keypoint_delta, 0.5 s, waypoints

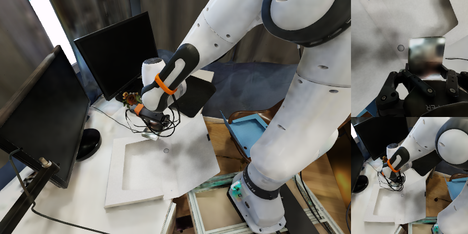R -101 605 490, -5 100 -8, -92 -1 39, 77. Camera 733, 0 73 68, 100 0 0

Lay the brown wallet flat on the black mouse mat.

R619501681453499504540502493
